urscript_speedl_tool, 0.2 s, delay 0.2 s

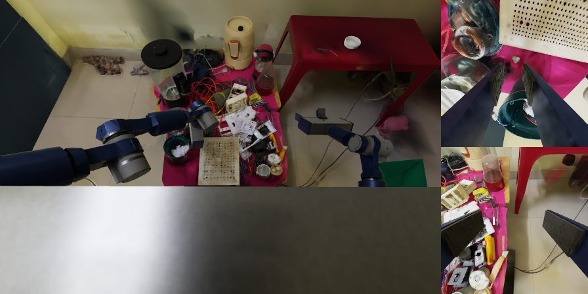R 371 692 452, -4 68 74, 100 4 1, 86. L -128 812 405, -17 98 9, 16 12 -98, 26. Base. Head 0 66. Camera 909, 0 91 41, 100 0 0

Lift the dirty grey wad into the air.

speedl(in_tool([-0.005, 0.000, 0.005, 0.00, 0.00, 0.00]), a=5) # right
rq_move(0) # right
speedl(in_tool([-0.021, 0.016, 0.046, -0.12, -0.14, 0.04]), a=5) # left
rq_move(182) # left
set_base([0.000, 0.000, 0.00])
set_head([0.00, 0.00])
